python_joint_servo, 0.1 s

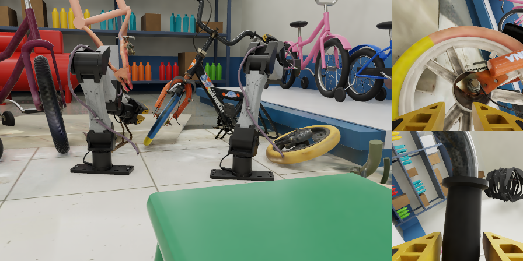R joints -21 115 89 71 -39 -42, 521 -320 449, 73 39 56, -36 -48 80, 35. L joints 7 64 17 27 37 -49, 321 170 141, 82 -50 -28, -5 -54 84, 23. Camera -1040 -187 361, 97 10 -20, 10 -99 1
right.servo_j([-0.366, 2.009, 1.562, 1.247, -0.684, -0.738])
right.gripper.move(0.035)
left.servo_j([0.123, 1.125, 0.303, 0.468, 0.644, -0.849])
left.gripper.move(0.023)

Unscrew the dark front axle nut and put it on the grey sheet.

right.servo_j([-0.393, 2.047, 1.558, 1.254, -0.676, -0.743])
right.gripper.move(0.000)
left.servo_j([0.091, 1.134, 0.300, 0.517, 0.619, -0.877])
